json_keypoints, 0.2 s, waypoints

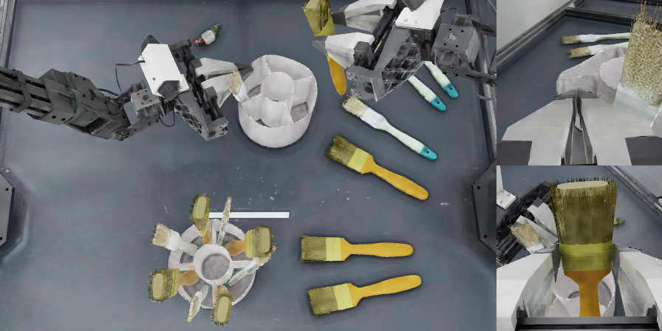R 191 -108 260, 42 79 -45, 85 -52 -10, 37. L 204 3 110, 41 -90 -12, -91 -42 1, 0. Camera -148 -4 822, 28 0 -96, -1 -100 0
{"right": {"points": [140.3, -202.5, 313.7, 166.9, -93.4, 262.5, 215.5, -123.0, 256.7]}, "left": {"points": [154.2, 111.8, 124.1, 194.5, -0.8, 110.1, 212.7, 7.5, 110.0]}}

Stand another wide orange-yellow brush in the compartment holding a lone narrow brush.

{"right": {"points": [154.6, -183.4, 302.0, 197.6, -78.5, 261.5, 214.8, -88.4, 259.1]}, "left": {"points": [149.0, 118.9, 107.8, 187.9, 7.4, 84.0, 206.2, 15.6, 84.1]}}
